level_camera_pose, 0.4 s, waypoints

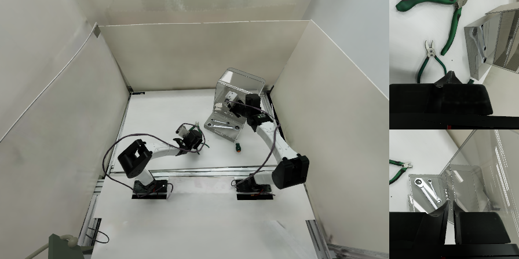R 205 697 578, -46 45 77, 61 -47 64, 9. L 15 877 457, 24 68 70, 56 -68 47, 0. Camera 954, -2 85 52, 100 2 0
R551674394454545577561453564009 L504719364524568570556432547000

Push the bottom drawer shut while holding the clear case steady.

R558655391462537585577462551008 L510722374521567571561434544000
